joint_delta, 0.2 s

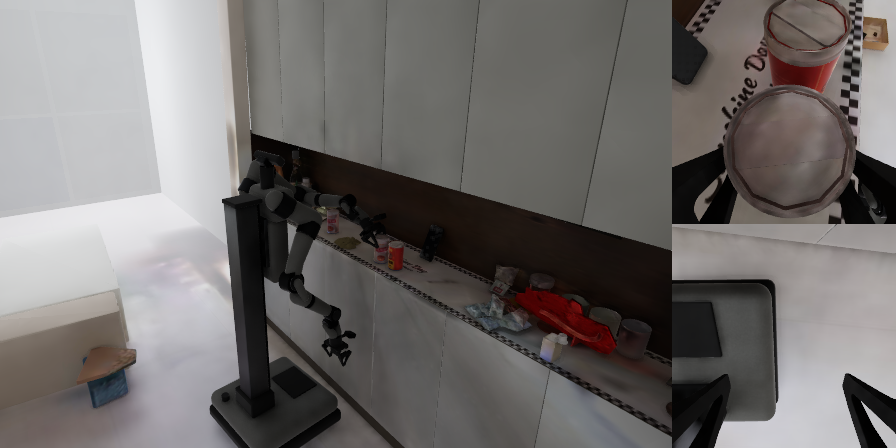R joints 37 21 4 -90 3 45 -7, 180 -271 -429, 8 0 -100, 0 -100 0, 89. L joints -50 -3 -64 -91 41 46 -13, 424 -296 85, 7 -76 -65, -100 -9 0, 64. Torso joints 626. Base. Camera -949 -1527 849, 63 70 -34, 75 -67 0

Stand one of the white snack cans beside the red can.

L500500500500500500500465 B500500500
